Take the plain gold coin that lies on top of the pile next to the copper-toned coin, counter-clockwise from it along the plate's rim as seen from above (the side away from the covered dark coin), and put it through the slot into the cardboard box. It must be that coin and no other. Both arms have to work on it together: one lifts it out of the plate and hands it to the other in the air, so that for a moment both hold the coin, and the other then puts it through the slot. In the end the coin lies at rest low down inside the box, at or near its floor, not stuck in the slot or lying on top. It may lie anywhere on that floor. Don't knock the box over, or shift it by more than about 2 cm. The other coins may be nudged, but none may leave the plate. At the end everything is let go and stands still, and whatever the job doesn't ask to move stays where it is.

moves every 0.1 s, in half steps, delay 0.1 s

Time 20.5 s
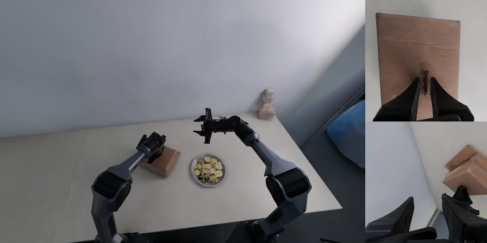C550 R513658374433559546493557418045 L460699360484595527542482589016

L499414510518500490500
L497396511525500488500
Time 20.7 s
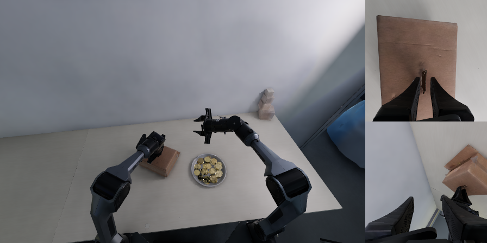C550 R513658374433559546493557418045 L459694361485594531541478588016

L497396511528500485500
L500420508522500488500
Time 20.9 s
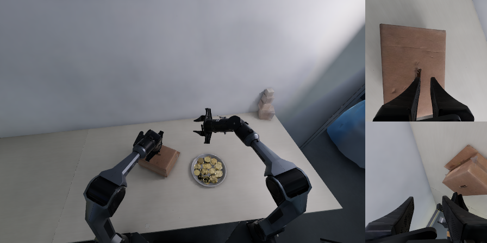C550 R513658374433559546493557418045 L459686362488592537540470587016

L502442507517502491500
L503470506508502494500
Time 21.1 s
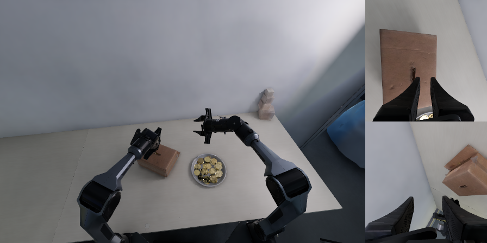C550 R513658374433559546493557418045 L458682362490591541539466585016

L503484503504502496500
L504490501
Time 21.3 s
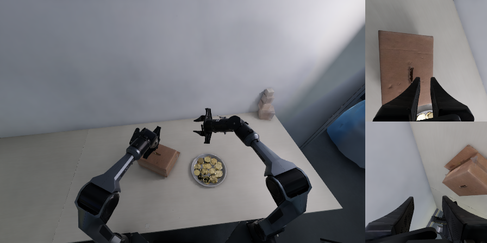C550 R513658374433559546493557418045 L458680363491590543539464585016

L506490500
L506490500
